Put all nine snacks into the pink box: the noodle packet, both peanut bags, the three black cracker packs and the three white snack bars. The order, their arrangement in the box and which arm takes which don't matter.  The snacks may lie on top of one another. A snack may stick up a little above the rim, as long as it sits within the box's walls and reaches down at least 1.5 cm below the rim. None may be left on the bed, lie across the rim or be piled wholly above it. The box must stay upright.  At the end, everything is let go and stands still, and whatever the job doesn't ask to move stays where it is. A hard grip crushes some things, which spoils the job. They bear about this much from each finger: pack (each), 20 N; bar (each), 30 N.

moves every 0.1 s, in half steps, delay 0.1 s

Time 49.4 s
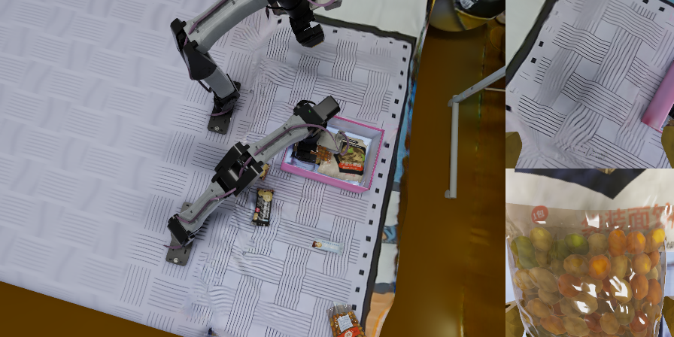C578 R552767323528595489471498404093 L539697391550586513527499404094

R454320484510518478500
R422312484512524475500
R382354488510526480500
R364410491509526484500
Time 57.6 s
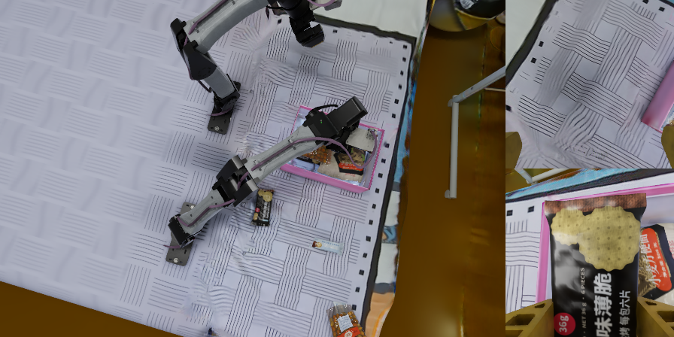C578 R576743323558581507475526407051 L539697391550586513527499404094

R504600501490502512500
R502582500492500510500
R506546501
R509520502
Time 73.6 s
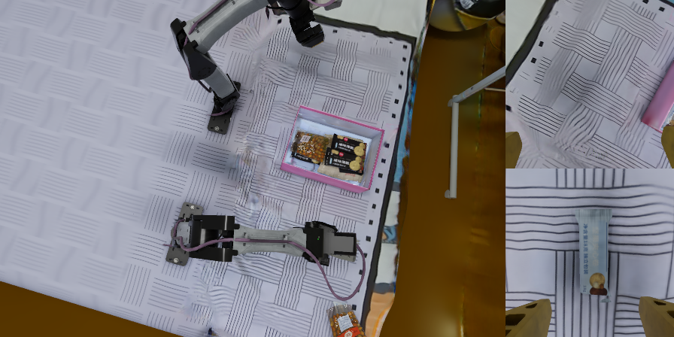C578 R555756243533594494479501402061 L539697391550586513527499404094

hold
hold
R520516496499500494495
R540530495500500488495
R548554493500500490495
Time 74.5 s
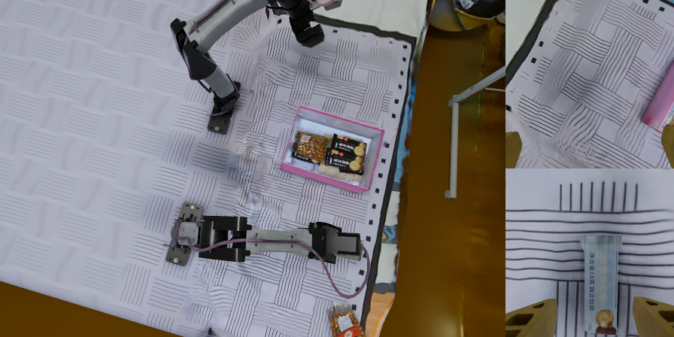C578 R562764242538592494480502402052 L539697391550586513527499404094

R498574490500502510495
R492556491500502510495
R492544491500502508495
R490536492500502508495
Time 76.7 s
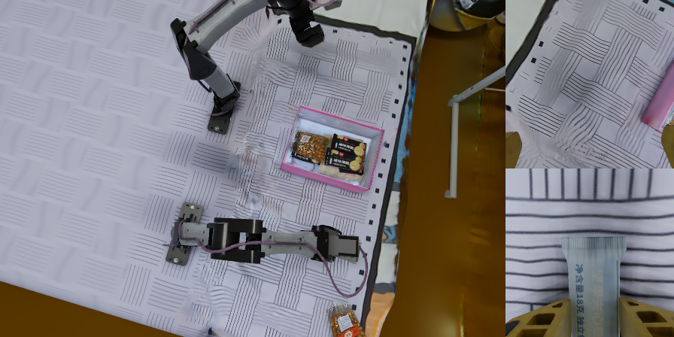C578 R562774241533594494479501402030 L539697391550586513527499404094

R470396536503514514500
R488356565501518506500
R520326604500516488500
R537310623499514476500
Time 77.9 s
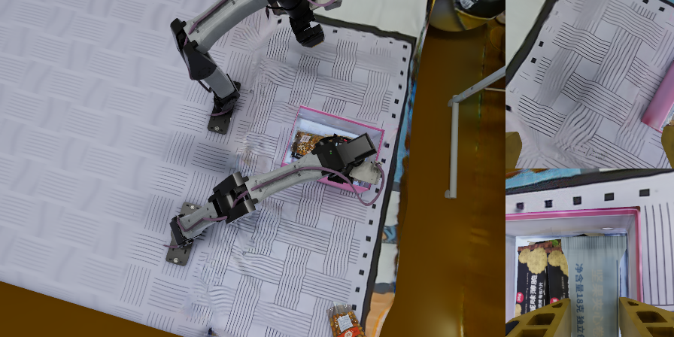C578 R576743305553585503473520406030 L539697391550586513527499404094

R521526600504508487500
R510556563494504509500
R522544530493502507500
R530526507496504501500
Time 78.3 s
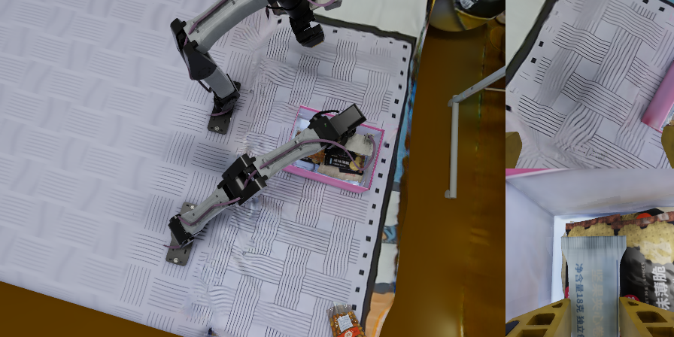C578 R577758322550586503474518405030 L539697391550586513527499404094

R520488496499504494500
R515470493500504492500
R515468493502504491500
R515468493502504491500
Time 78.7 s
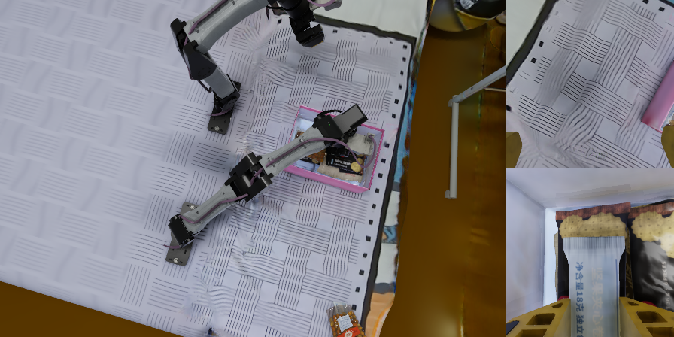C578 R578761323549587502474517405030 L539697391550586513527499404094

R515468493502504491500
R515466493502504491500
R515468493500504492500
R515470493500504492500
R511476496500504492500
R502490500
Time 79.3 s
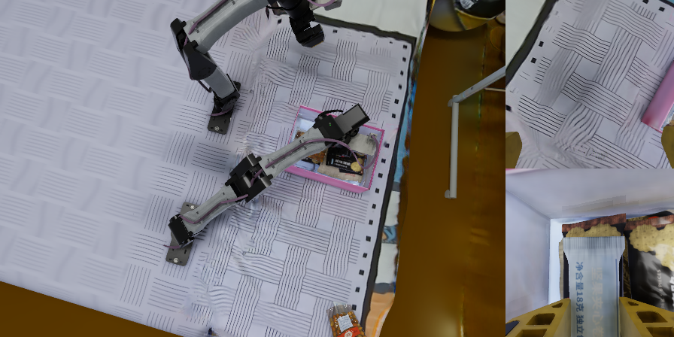C578 R580758322552586502473518405030 L539697391550586513527499404094

R498494502
R499494504
R497494505
R497494505
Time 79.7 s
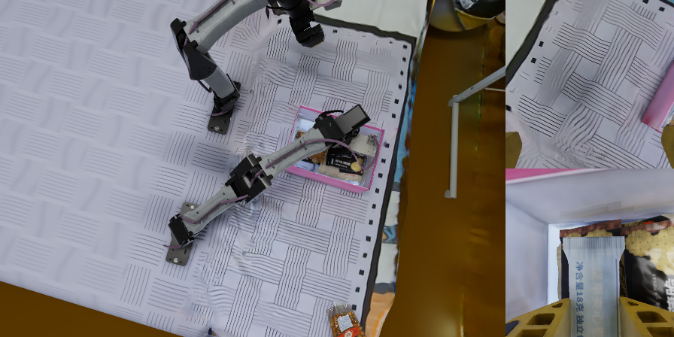C578 R580758321552585501472518406030 L539697391550586513527499404094

R498494502
R500488502
R503484504
R500486502
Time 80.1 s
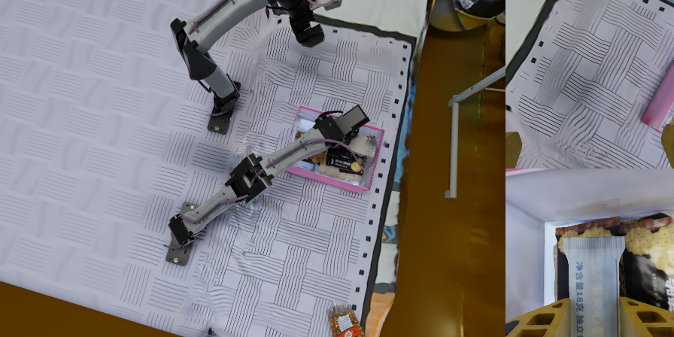C578 R580759321552586501472517406030 L539697391550586513527499404094

R500486502
R500486500
R500486500
R500486500
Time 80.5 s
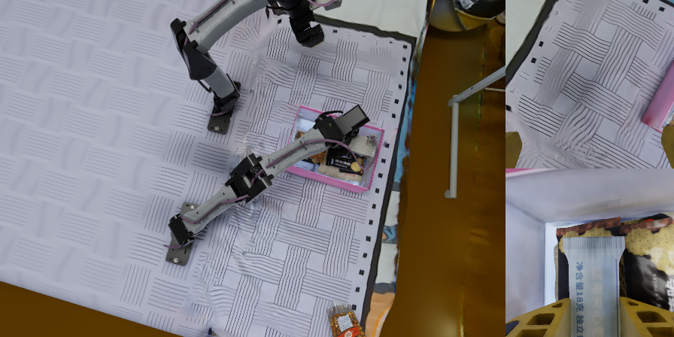C578 R580758321552585501472518406030 L539697391550586513527499404094

R500492502
hold
hold
hold
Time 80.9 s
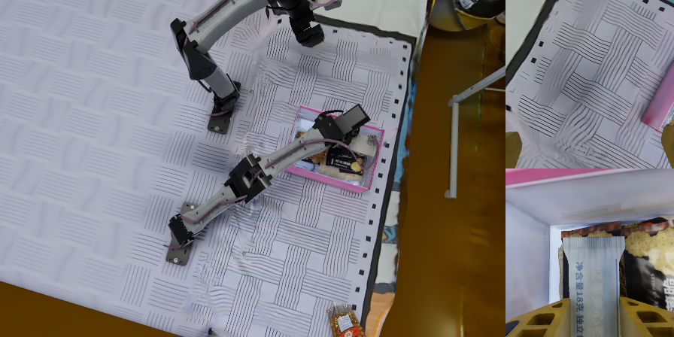C578 R580757321553585501472519406030 L539697391550586513527499404094

R500504500500498502514
R500504500500498502511
R500504500500498502506
R498504502
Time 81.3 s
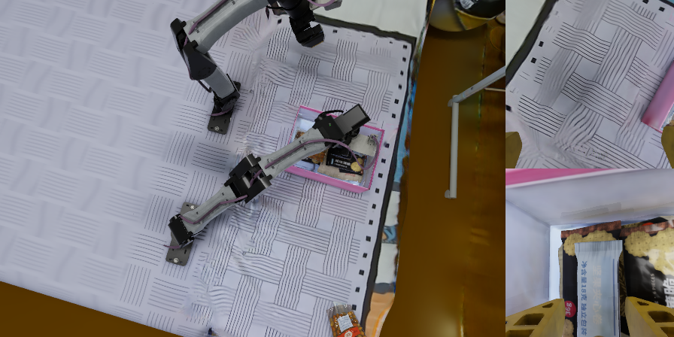C578 R580757321553585501472519406042 L539697391550586513527499404094

R498504502
R498504502
R508460500506502489500
R518418497510506476500
R506394446508518476500
R494376393504532479500
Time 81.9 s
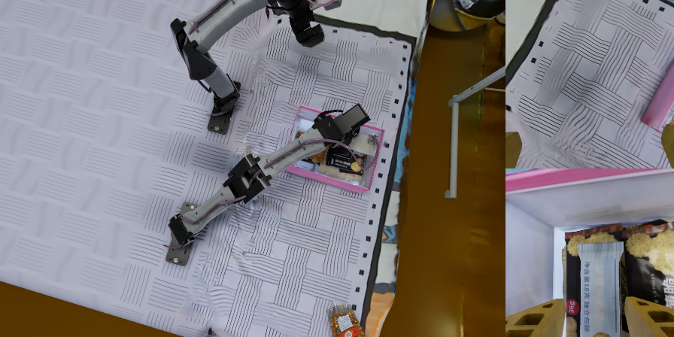C578 R580753321555583503473521406042 L539697391550586513527499404094

R484408340494544491500
R486448305488552500500
R479496292482552512500
R467530294479550520500
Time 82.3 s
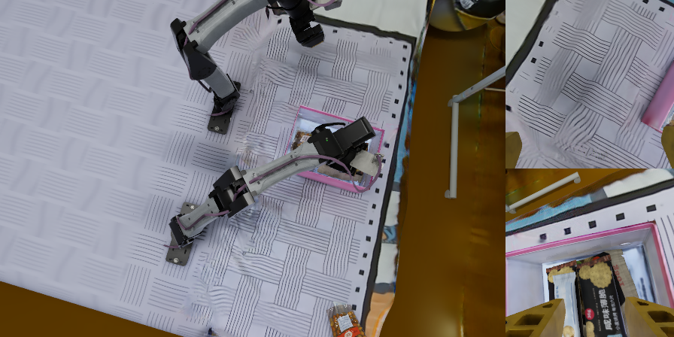C578 R578736295559580489454523414042 L539697391550586513527499404094

R463532305479548520500
R462516312481546518500
R471502312483546509500
R477498311483546507500
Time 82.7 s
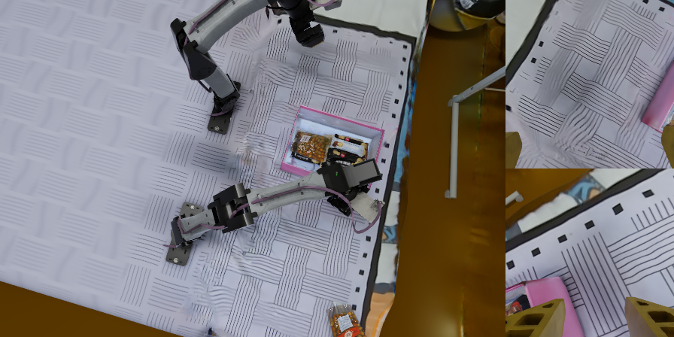C578 R575740265546584471433511427042 L539697391550586513527499404094

R483506312484546501500
R489516315484546499500
R484530318484546499500
R482538318484544499500
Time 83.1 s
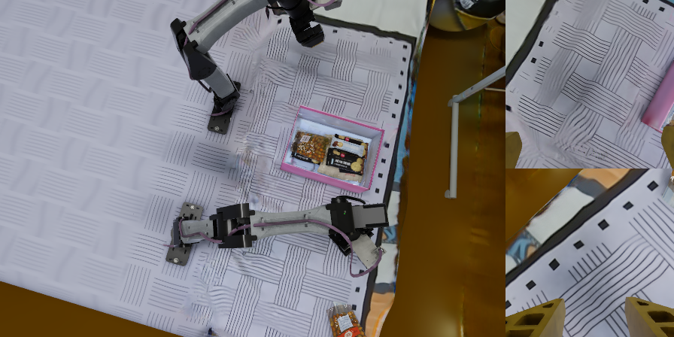C578 R574740238538582458419508442042 L539697391550586513527499404094

R475556322486544503500
R471572326487544507500
R472582351490538512500
R472590373493534516500
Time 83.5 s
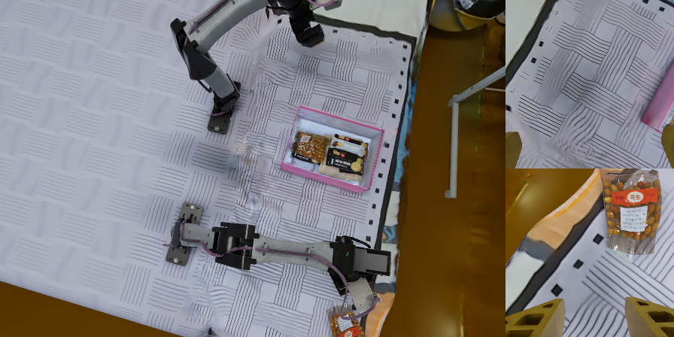C578 R570743210529579446408507462042 L539697391550586513527499404094

R481574408494524513500
R489552429496518509500
R494532458497512505500
R498526476497508505500
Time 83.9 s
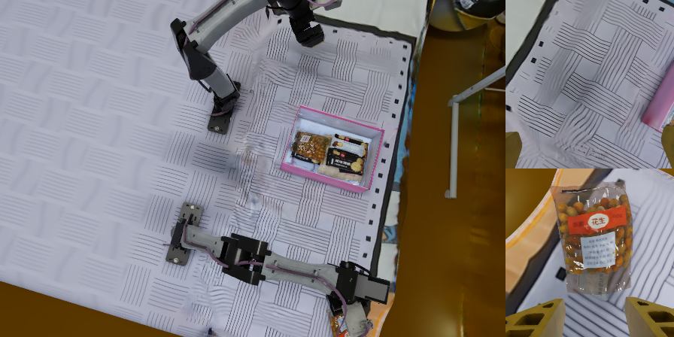C578 R568751195519580443404503473042 L539697391550586513527499404094

R493528487497506507500
R492532491498504509500
R490534492498504509500
R490534492498504509500
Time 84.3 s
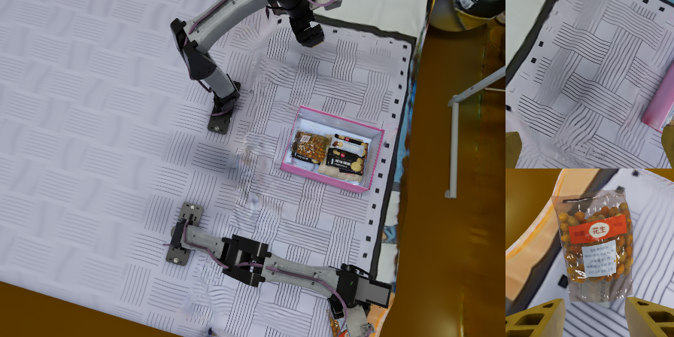C578 R568751194519580442404504474042 L539697391550586513527499404094

R493530493498504509500
R493522493497504507500
R495510495
R497498496
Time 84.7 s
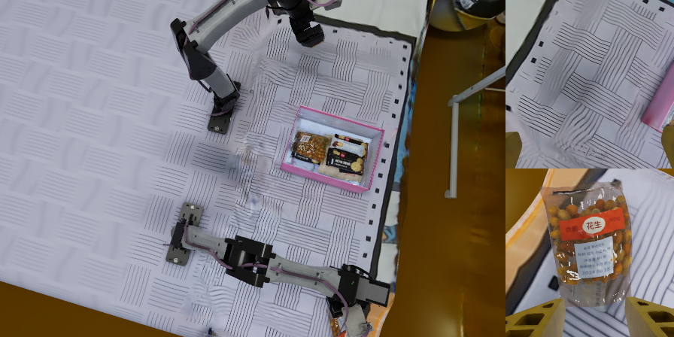C578 R567756193515580441403500475042 L539697391550586513527499404094

R498494498
R498494500
R500494500
R500496500
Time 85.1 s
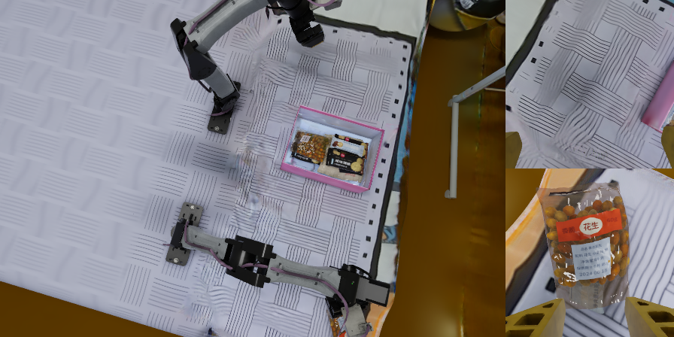C578 R567755193514579441403499476042 L539697391550586513527499404094

R500494500
R502494500
R502494500
R502496500
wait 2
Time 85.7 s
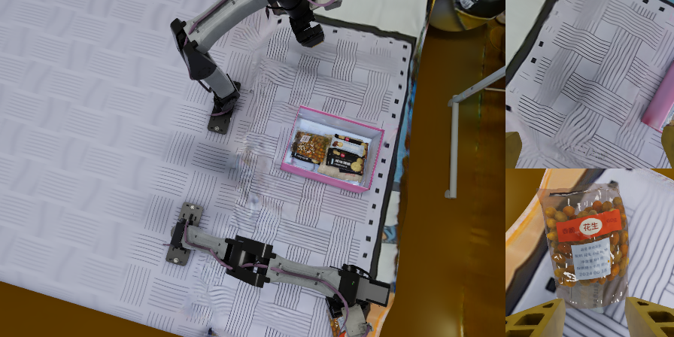C578 R567755193514579441403499476042 L539697391550586513527499404094

hold
R511526484521478504540
R522552467541456511540
R530558452531466504535
R526564452516482501514
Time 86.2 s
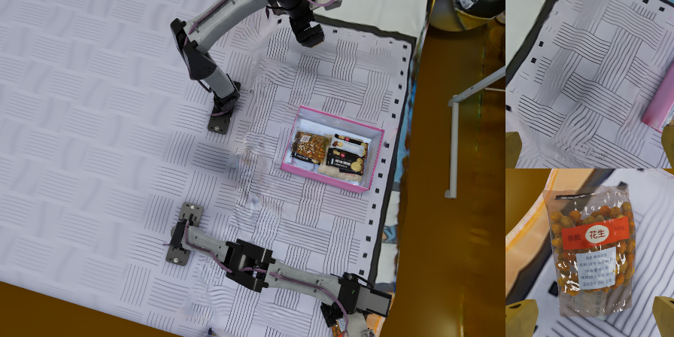C578 R569756185519584450405503468086 L539697391550586513527499404094

R521574482507490503507
R530570498504488501500
R532564498504490499500
R527560493504492497500
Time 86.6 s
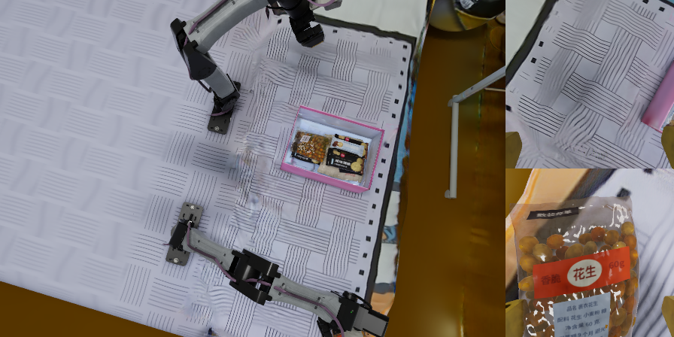C578 R569765180517586451405501468093 L539697391550586513527499404094

R515554495506494501500
R508552500507496503500
R506538501507496503500
R507528503504496501500
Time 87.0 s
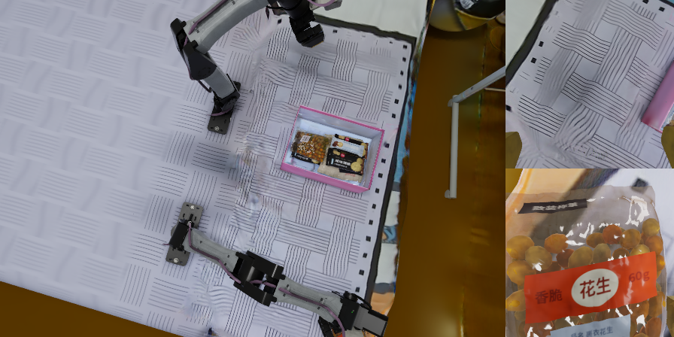C578 R570771179516586452406500467093 L539697391550586513527499404094

R507520505504494499500
R505518507504494501500
R505518507504494501500
R505520507504496501500
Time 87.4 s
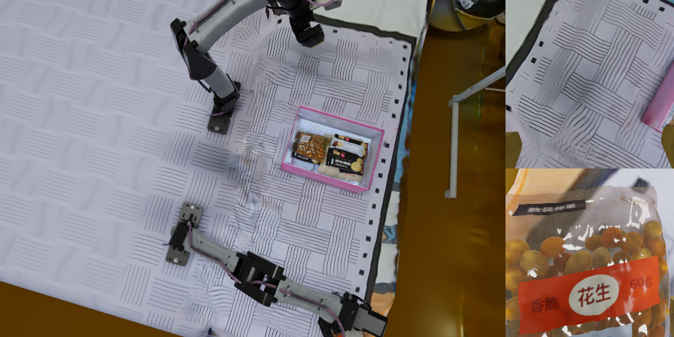C578 R570771179517586452406500467093 L539697391550586513527499404094

R505518507504496501500
R503516506
R503508504
R504500501
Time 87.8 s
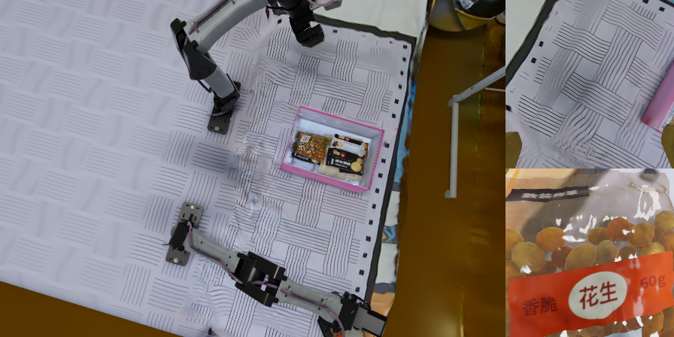C578 R571774180517587454406500465093 L539697391550586513527499404094

hold
hold
hold
R500498500500500498495
R500500500500500500495
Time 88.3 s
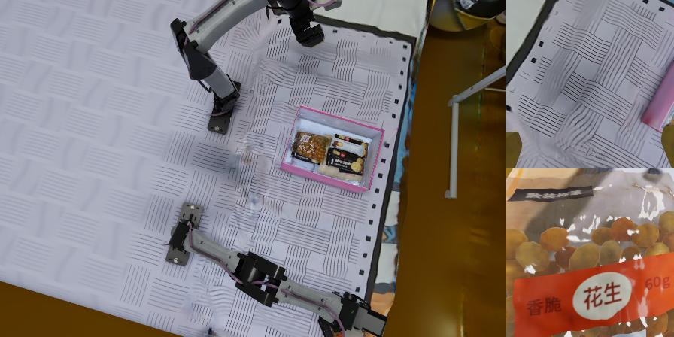C578 R571774180517587454406500465092 L539697391550586513527499404094

R500500502500500500492
R498500502500500500492
R498500502500500500492
R498500502500500500492
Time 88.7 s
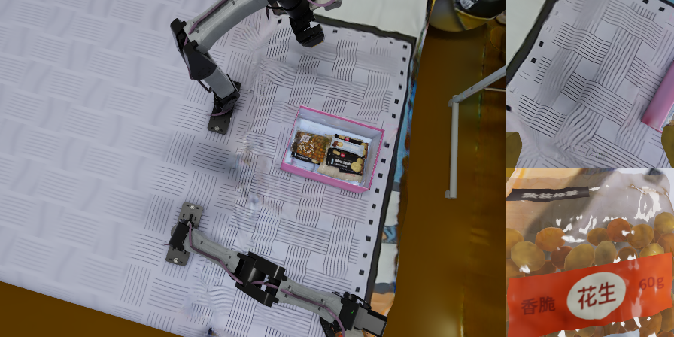C578 R571774180517587454406500465084 L539697391550586513527499404094

R498500502500500500492
R498500500500500500495
R498500500500500500506
hold
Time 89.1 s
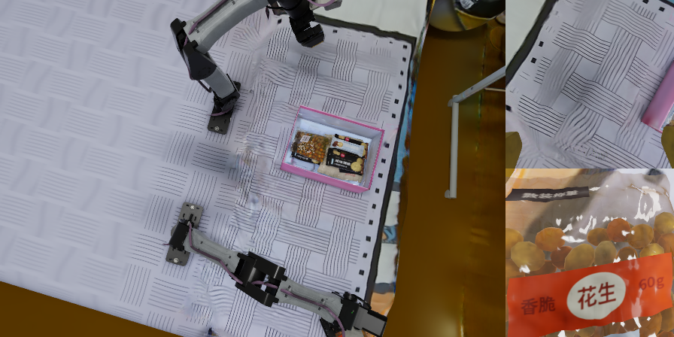C578 R571774180518587454406501465083 L539697391550586513527499404094

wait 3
R487466508503500506500
R478432514504500511500
R486396558501492504500
R501364591496484491500
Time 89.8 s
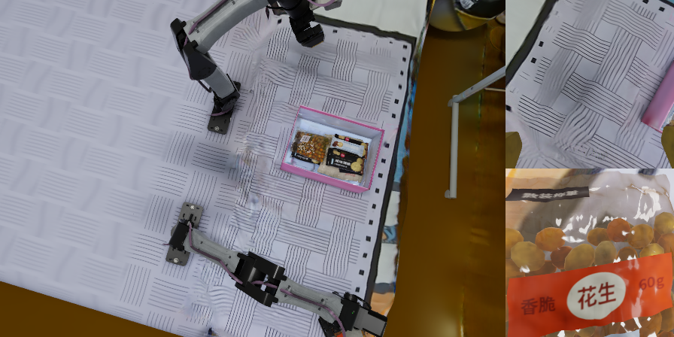C578 R569771181514589456406497465083 L539697391550586513527499404094

R493364638496476489500
R491364667496472489500
R482378672496472491500
R472396666499476494500
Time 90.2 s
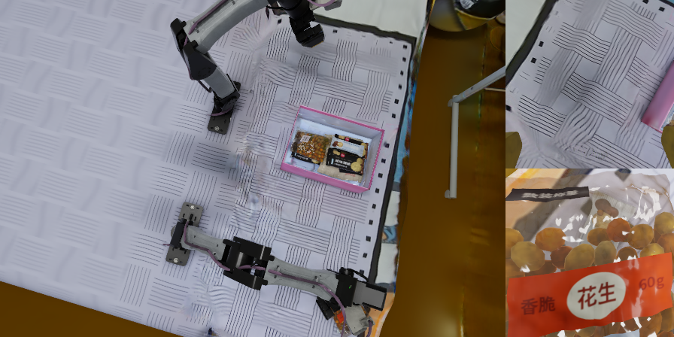C578 R566755207522589459414498450083 L539697391550586513527499404094

R465412657497478496500
R464418653497480496500
R466428657497478494500
R471432660495478493500
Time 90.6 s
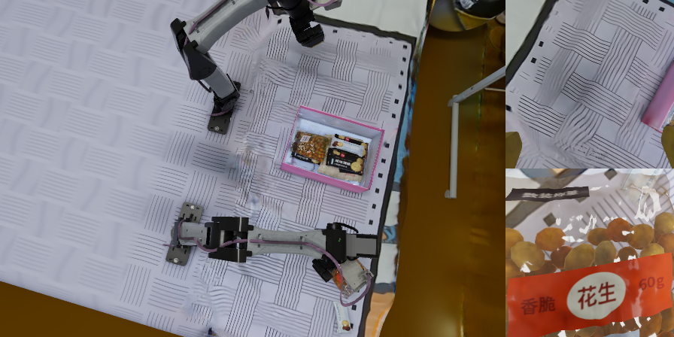C578 R563747232527589464422498437083 L539697391550586513527499404094

R469446660495476493500
R469458659495476495500
R464468655495478495500
R464470653495478497500
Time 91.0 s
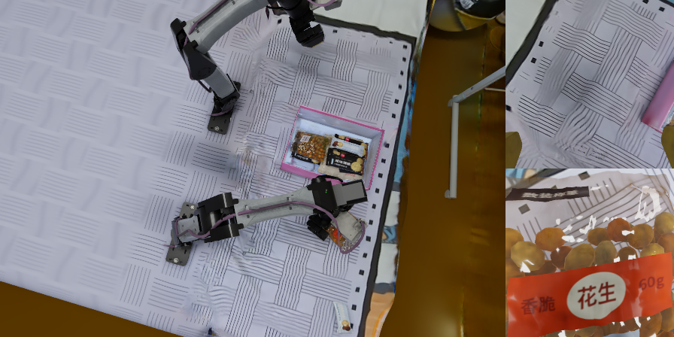C578 R558743266535589471437499422083 L539697391550586513527499404094

R466470655495476495500
R470468656495476495500
R482474664497474494500
R487486667495470495500
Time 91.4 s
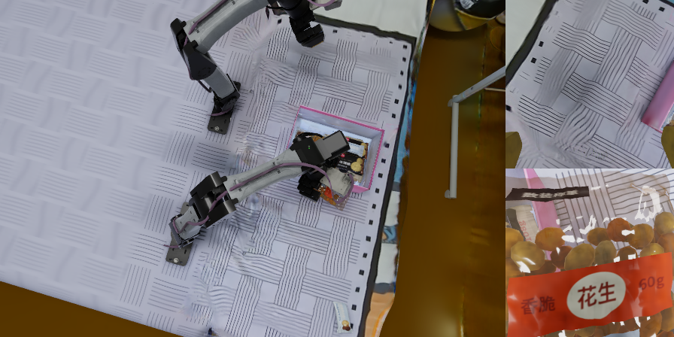C578 R552740295541589479453500412083 L539697391550586513527499404094

R498508671500470490500
R508522672505472483500
R515556623507484482500
R521580581507496484500
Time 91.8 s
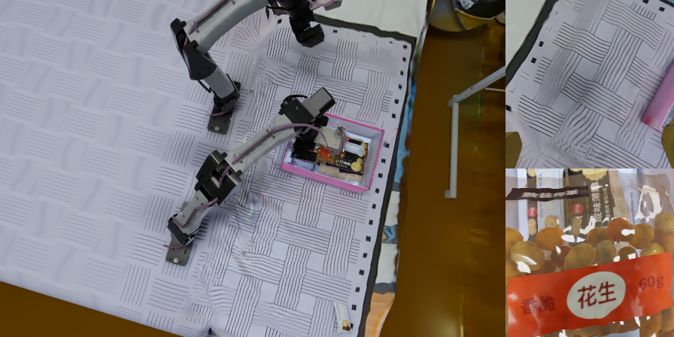C578 R550745321546588488470503405083 L539697391550586513527499404094

R511586524499504492500
R504582489490506500500
R503550485492506500500
R508518490495504497500
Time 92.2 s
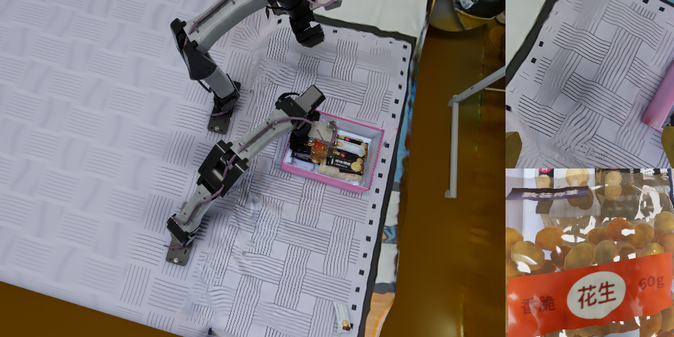C578 R548759327545589488473501404083 L539697391550586513527499404094

R516498497499504492500
R516492497499504492500
R511494494497504494500
R511494492495504495500
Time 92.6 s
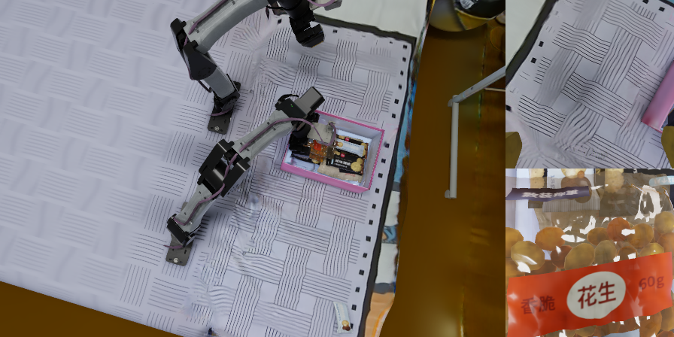C578 R549761327545588488473501404083 L539697391550586513527499404094

R509496492497504494500
R507496495
R506498497
R504498499
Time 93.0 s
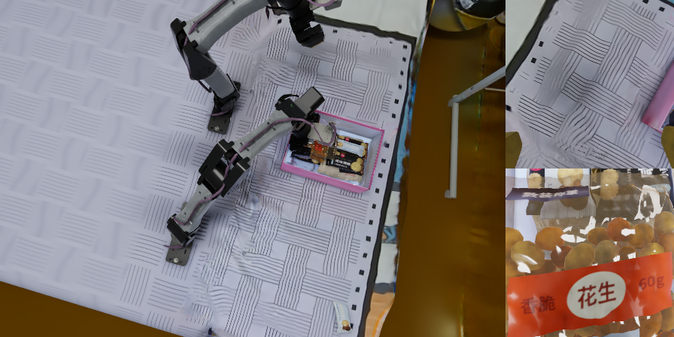C578 R549760326547587486472500404083 L539697391550586513527499404094

hold
hold
hold
hold
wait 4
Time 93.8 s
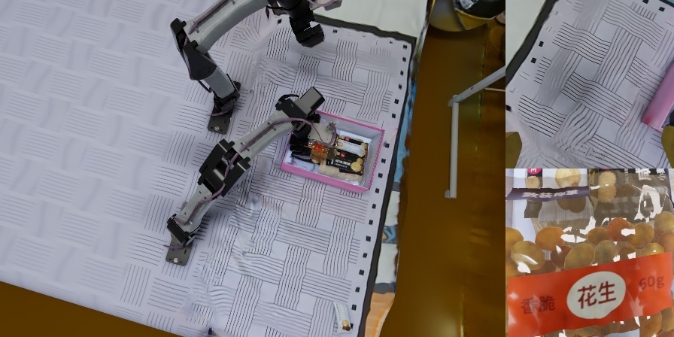C578 R550760326547587486471500404083 L539697391550586513527499404094

hold
hold
hold
R500500500500500502514
R500500500500500502512
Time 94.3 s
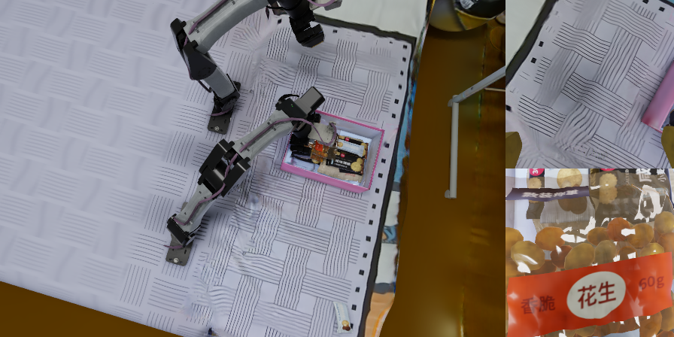C578 R550760326548587486471501404085 L539697391550586513527499404094

R498502498500500502508
R493506497
R493508497
R493508497
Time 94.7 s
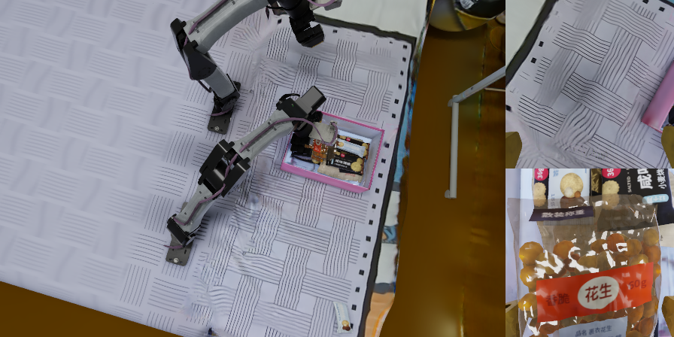C578 R551759326548587487471502404093 L539697391550586513527499404094

R473478485492502510500
R452448474487504515500
R456400461492510510500
R469362453498514500500
R502374414506524491500
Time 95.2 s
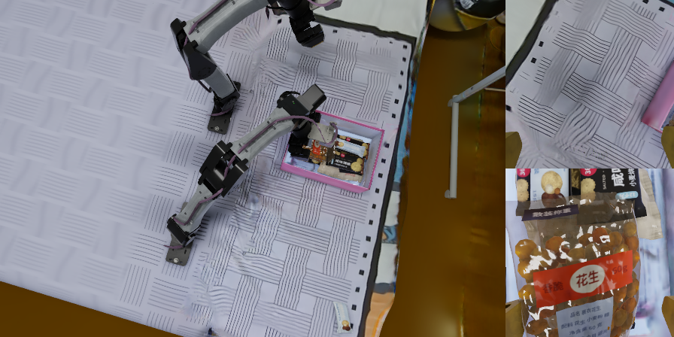C578 R547752322542589481467495406093 L539697391550586513527499404094

R533392384515532481500
R545426339511538484500
R543460319504540489500
R534476325501536494500
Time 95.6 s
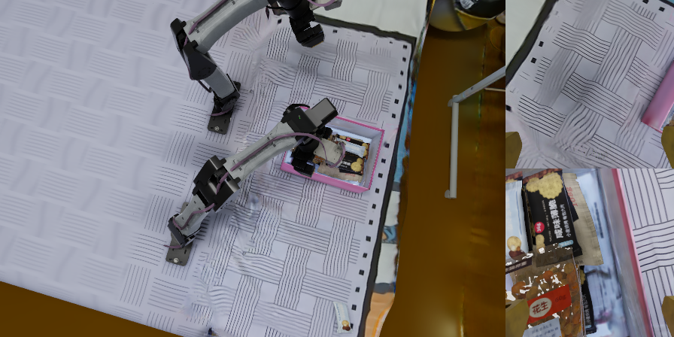C578 R552741299541588476449500414093 L539697391550586513527499404094

R528480334499532496500
R524476337499532496500
R521470333499532496500
R519470334499534496500
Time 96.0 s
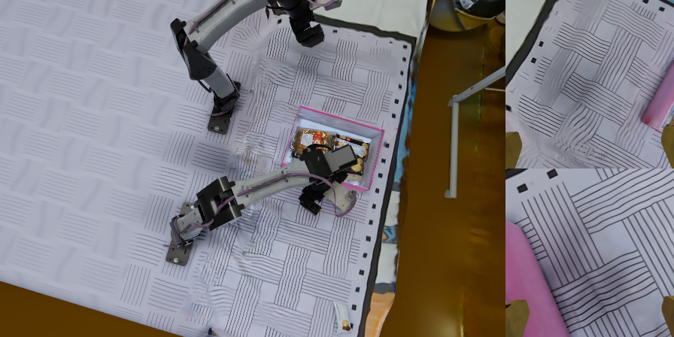C578 R556743273534588467433498426093 L539697391550586513527499404094

R516472334499534496500
R520476337499534496500
R527480338499536494500
R537496340500536492500
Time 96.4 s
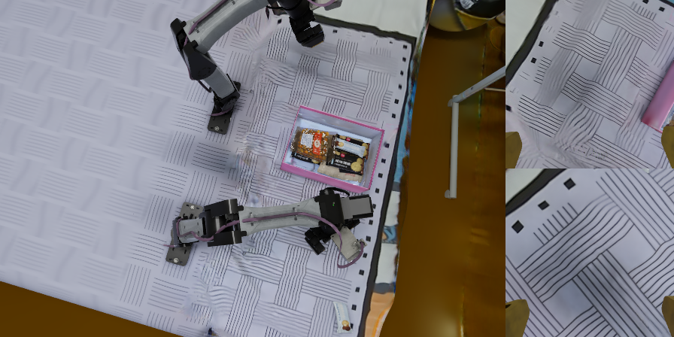C578 R559741243526588459417498444093 L539697391550586513527499404094

R537522342499536496500
R535548349500534498500
R534558355500530498500
R526560377500526498500
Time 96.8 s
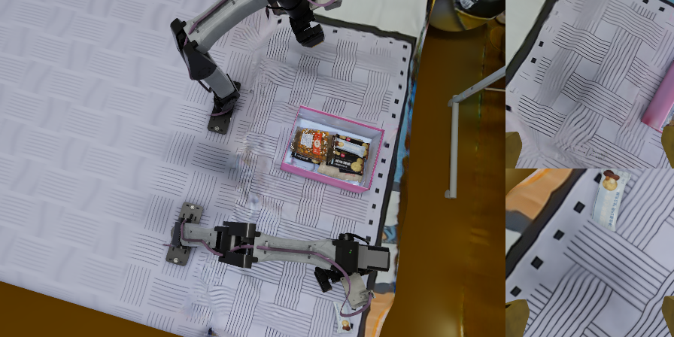C578 R565747212516587454406500467093 L539697391550586513527499404094

R523556394499522496500
R520542423499516496500
R520532443499510496500
R519512470499506496500
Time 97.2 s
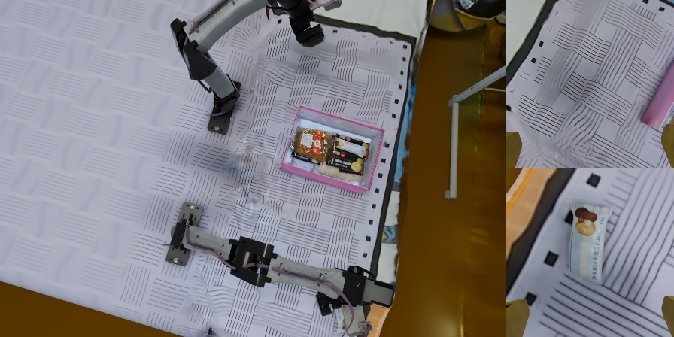C578 R566757196509588453402499478093 L539697391550586513527499404094

R514500489
R508494500
R505492503
R505494503
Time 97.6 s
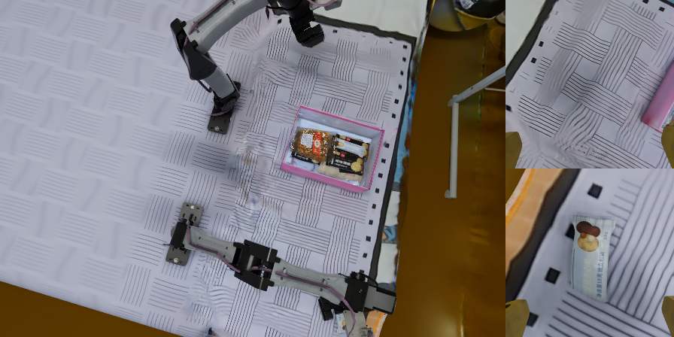C578 R567758194510587452402500480093 L539697391550586513527499404094

R505494503
R505496503
hold
hold
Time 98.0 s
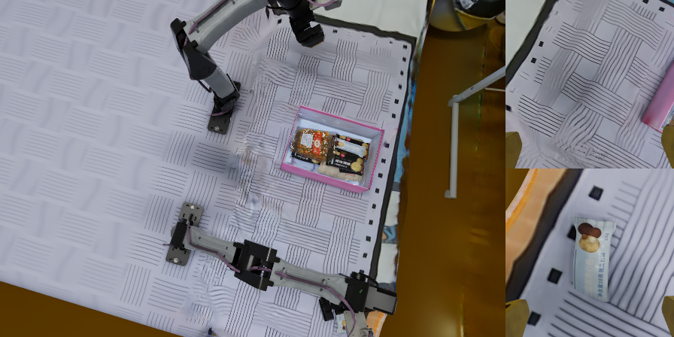C578 R568757194510587452402500480093 L539697391550586513527499404094

hold
R514516489497494496460
R528532476497490493460
R531554468497490493471
R521574461499490496492
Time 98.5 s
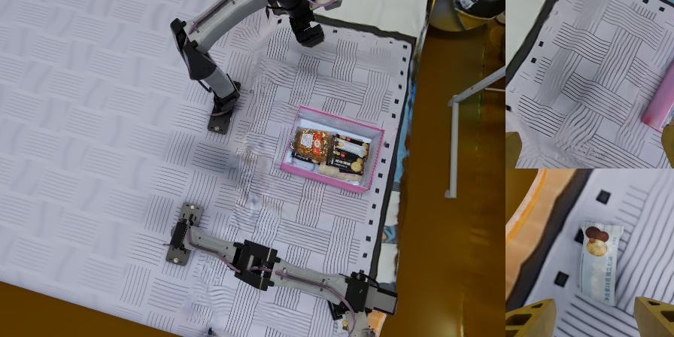C578 R571759193514586451403503477051 L539697391550586513527499404094

R511582459500494500500
R505578462500496502500
R501562471502500502500
R493552483503500506500
